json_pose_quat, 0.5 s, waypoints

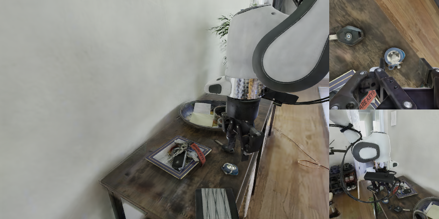R 466 -7 70, -1 0 -100, -76 66 0, 54. Camera 384 430 395, 54 -74 -41, -83 -56 -8
{"arm": {"position": [0.466, -0.007, 0.070], "rotation": [0.004, 0.415, -0.910, 0.001], "gripper": 0.054}}

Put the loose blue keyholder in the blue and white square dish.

{"arm": {"position": [0.474, -0.004, 0.064], "rotation": [-0.002, 0.422, -0.907, 0.000]}}
